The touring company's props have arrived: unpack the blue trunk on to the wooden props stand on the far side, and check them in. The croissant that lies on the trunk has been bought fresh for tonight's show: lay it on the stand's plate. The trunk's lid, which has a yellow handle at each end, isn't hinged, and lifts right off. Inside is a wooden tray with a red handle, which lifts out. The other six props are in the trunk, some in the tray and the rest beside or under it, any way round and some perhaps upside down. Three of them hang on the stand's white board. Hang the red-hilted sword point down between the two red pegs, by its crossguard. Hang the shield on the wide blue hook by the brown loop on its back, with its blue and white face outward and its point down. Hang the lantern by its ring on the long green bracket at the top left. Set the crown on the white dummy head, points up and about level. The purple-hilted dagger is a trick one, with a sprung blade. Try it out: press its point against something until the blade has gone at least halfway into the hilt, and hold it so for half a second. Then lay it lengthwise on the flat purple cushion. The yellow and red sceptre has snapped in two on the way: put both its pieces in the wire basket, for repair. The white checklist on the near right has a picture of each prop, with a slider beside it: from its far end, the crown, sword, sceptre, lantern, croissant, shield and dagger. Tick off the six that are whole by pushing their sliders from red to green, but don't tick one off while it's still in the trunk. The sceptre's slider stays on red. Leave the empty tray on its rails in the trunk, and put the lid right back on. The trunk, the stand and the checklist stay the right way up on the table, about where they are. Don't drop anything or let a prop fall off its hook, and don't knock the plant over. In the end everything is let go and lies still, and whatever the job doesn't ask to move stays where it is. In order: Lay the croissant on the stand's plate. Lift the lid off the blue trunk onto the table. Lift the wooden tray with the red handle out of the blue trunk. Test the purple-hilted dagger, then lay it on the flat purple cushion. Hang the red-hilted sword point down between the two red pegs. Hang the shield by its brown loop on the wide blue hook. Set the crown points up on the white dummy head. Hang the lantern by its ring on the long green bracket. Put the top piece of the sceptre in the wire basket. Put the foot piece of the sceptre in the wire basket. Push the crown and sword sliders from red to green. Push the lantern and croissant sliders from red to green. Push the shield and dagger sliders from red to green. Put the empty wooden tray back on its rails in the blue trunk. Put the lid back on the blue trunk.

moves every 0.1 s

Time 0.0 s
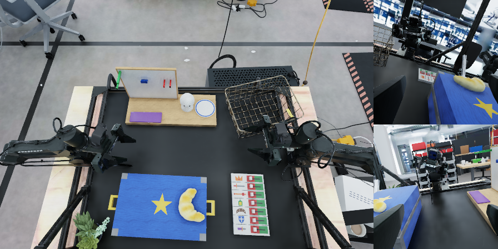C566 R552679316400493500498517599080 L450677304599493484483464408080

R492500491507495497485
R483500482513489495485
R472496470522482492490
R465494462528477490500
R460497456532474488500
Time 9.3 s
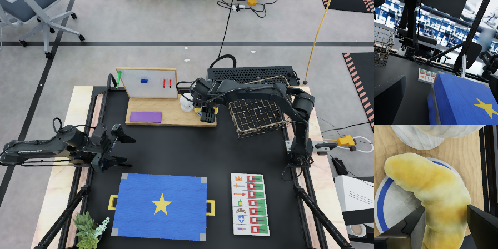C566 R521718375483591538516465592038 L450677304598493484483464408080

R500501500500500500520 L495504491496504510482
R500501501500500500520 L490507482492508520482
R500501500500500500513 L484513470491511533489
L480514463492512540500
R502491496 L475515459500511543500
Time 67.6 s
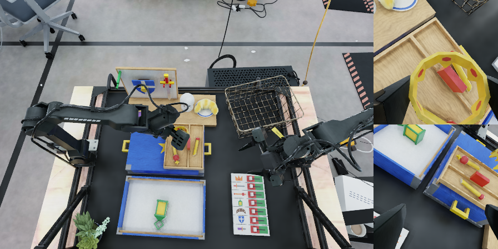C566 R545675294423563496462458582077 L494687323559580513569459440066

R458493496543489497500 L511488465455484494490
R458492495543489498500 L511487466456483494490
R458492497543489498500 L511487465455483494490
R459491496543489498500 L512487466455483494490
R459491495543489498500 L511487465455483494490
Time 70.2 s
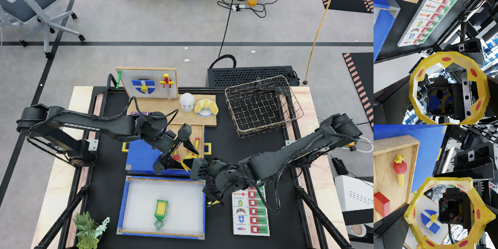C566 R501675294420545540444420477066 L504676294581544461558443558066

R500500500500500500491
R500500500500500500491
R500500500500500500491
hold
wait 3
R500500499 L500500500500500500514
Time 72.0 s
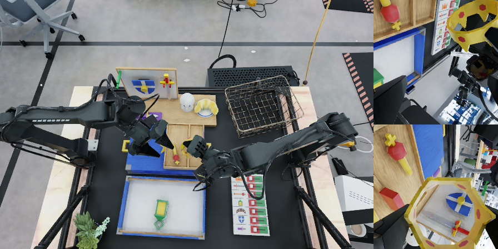C566 R500679311430549551454413519066 L479673301572557459563423505078

R499513555471531513490 L464508505538526494500
R498513554470531512490 L464507505538526494500
R499514555470531512490 L465507506538525494500
R499512554470531513490 L465508506538525494500
R499513554471531513490 L464508506538525494500
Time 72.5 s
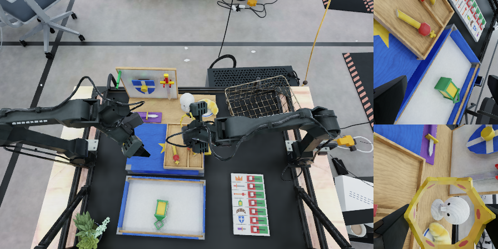C566 R499685338449564557499433574066 L461676303563573472540439432078

R498513553471530512490 L464508506538526494500
R498514553470531512490 L465507506538526494500
R498512553471530512490 L468507507535523494500
R499512552471530512490 L471506506532521495500
R499510544475526511490 L478505504523515497500
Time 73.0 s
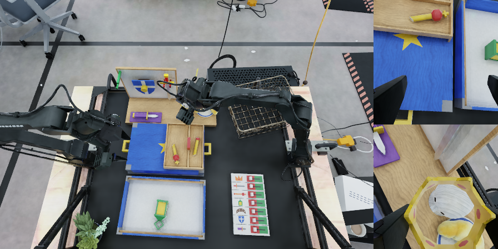C566 R498692365464581545554479581066 L445679306562578491500489401078

R499509536479521509490 L484503503517511498500
R499507526485516507490 L492502502508505499500
R499504520489511505490 L498500501503502499500
R499503510494506502490
R500500503
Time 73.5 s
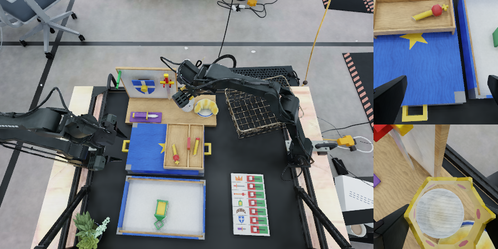C566 R498695375466587536573500569066 L442679306563577495492500400078

hold
hold
hold
hold
R499508500499499500490
R499517501498500500490
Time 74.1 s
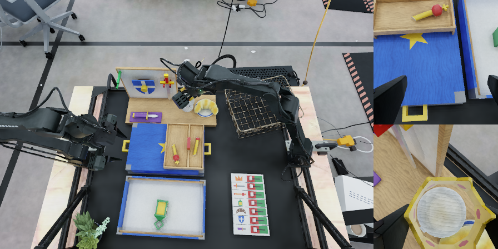C566 R498696375466587535572500569066 L442679306563577495492500400078

R499517501
R499514500498500500490
R500510500
R499509500
R499505500
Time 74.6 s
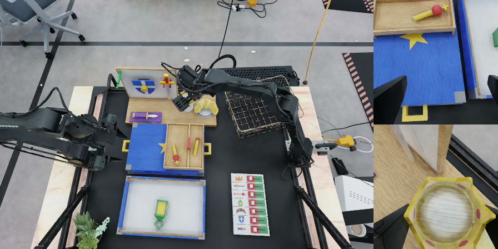C566 R498702375466588533572502569066 L442679306563577495492500400078

R500502500
hold
hold
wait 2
R499501500500500500514 L506505490505508504491
R499500500500500500513 L512510480509516507491
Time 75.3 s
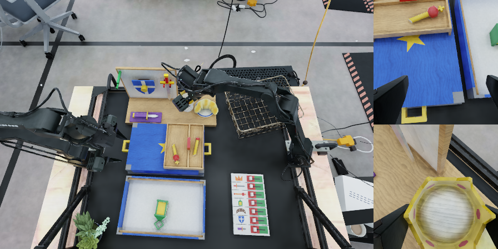C566 R497702375466588533572502570067 L442679305563577494489501401076

R499501500500500499510 L520516467515527511488
L525521459519533514492
R503492496 L528524454522538516495
R507484493 L528524454522538517500
R511474487 L529523454522538517500
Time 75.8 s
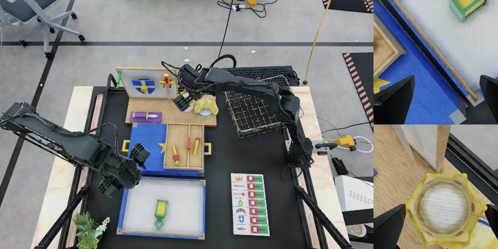C566 R499700374467588533572501569077 L455691285535593493434520427063

R514467484 L529523454522539517500
R518474478501495502500 L529522455522539516500
R520483473501491504500 L528522456522538516500
R527491460502485507500 L524520461519533514500
R534493450503481509500 L521517467517528513500
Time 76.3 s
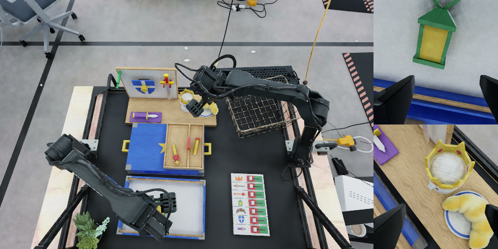C566 R511688359456585530562504579077 L470703262508598517401509495063

R538494444504478510500 L515511476512521509500
R540493443504477510500 L511508483509515507500
R541492443504477510500 L506504492504507503500
R541492443504477510500 L503501497
R541492442504477510500
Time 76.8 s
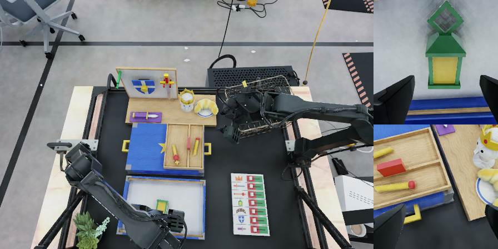C566 R529683334435575514529507595077 L474706256503597526401500513063

R541491442504478511500
R542491441504477511500
R542492442504477510500
R538492448503479509500
R534493453502482508500
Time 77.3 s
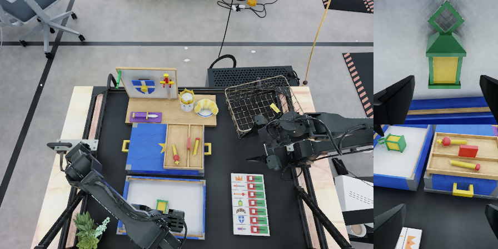C566 R551678304421560487486502599077 L474706256503597526401500513063

R525496466501487506500
R518497475501490504500
R509499488501496502500
R504499495
hold
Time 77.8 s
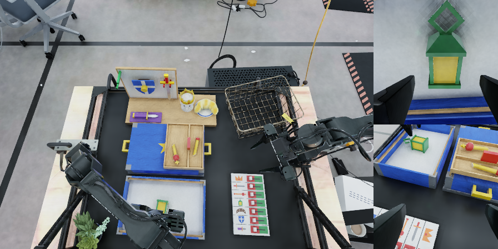C566 R557677296420556480476499597077 L474706256503597526401500513063

hold
hold
L500513503
L502524505501501500500
L502528506
L502524506
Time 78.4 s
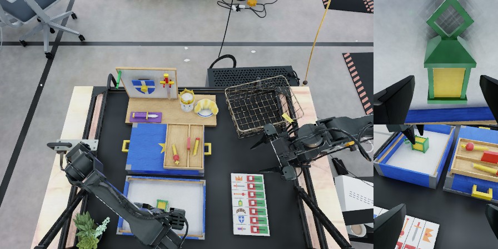C566 R558677296420556480476499597077 L474715258503596527401500513063

L501517505
L501512503
L501506501500500500460
L500503501500500500460
L501500500499500500460
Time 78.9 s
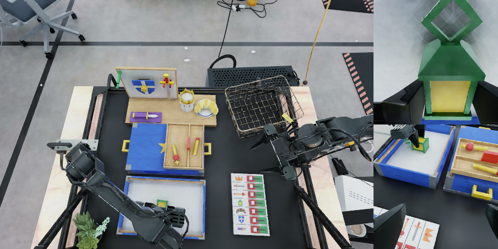C566 R558677296420556480476499597077 L475719259503596527401500513039

L500501500500500500462
L500500500500500500462
L500500500500500500462
L500495500
L500489500
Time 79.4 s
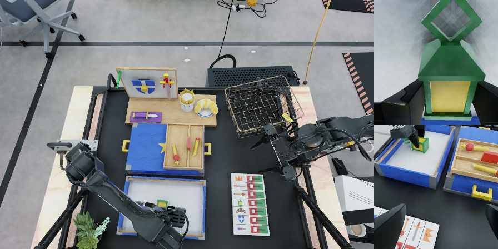C566 R558677296420556480476499597077 L475718259504596526401500513039

L501480500
L499474500
L500475499
L500480500
L500490500
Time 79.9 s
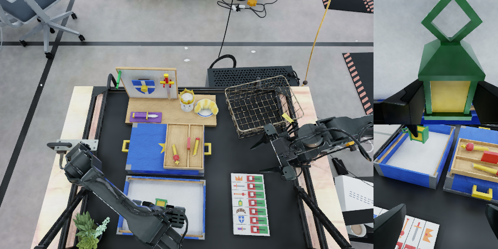C566 R558677296420556480476499597077 L475707259503596527401500513039

L500497500
hold
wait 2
L496497510500492495490
L492495520500485489490
L486492534501475483490
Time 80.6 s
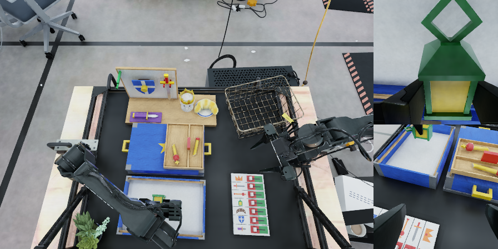C566 R558677296420556480476499597077 L472705265509596528400510500039

L484488542500469478490
L481486548501464475490
L480486548501464474490
L480485549501463474490
L479486550501463474490
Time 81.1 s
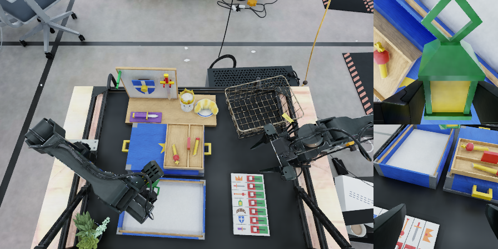C566 R558677296420556480476499597077 L462698288528586543431549447039

L479487550501464474490
L479487550501465473490
L479488550501466472490
L478489550502467471490
L478491550503468469490
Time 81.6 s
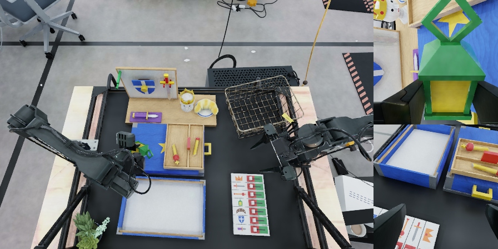C566 R558677296420556480476499597077 L452692313534568565502568427039

L479492549503469468490
L479493549503470467490
L478494549504471466490
L478495549505471466490
L478495548504472466490
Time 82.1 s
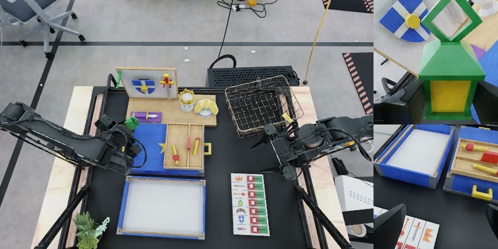C566 R558677296420556480476499597077 L441689338527544586572550452039

L477495547504472466490
L477495547505472467490
L480496541504475471490
L483497535504479476490
L488498524503486482490
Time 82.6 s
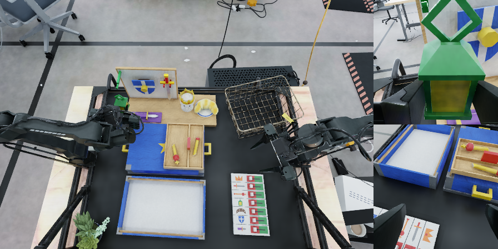C566 R558677296420556480476499597077 L431687358506528596599508491039

L490499518502489487490
L496499509501495494490
L498499503
hold
hold
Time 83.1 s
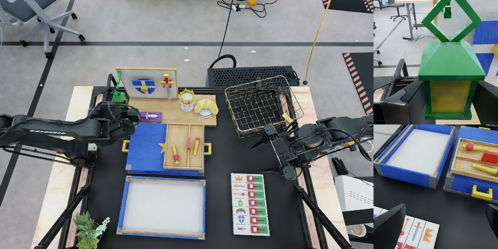C566 R558677296420556480476499597077 L429686361502527596600501498039

hold
hold
L500500506
L500500512499499499490
L500500515
L501500516
